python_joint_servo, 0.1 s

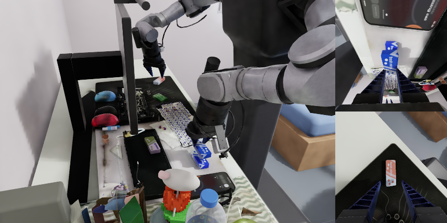R joints -23 -74 37 -86 -63 81 58, 231 -523 47, -27 -31 -91, -76 65 0, 61. L joints -52 68 -80 -127 57 51 -82, 228 122 59, 2 -27 -96, 100 6 0, 31. Camera 500 722 574, -22 -83 -51, -97 25 1
right.servo_j([-0.401, -1.294, 0.644, -1.507, -1.097, 1.421, 1.008])
right.gripper.move(0.061)
left.servo_j([-0.915, 1.190, -1.390, -2.223, 0.995, 0.883, -1.427])
left.gripper.move(0.031)

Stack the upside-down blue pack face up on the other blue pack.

right.servo_j([-0.403, -1.290, 0.646, -1.502, -1.093, 1.419, 1.005])
right.gripper.move(0.062)
left.servo_j([-0.914, 1.186, -1.389, -2.218, 0.996, 0.883, -1.426])
left.gripper.move(0.000)
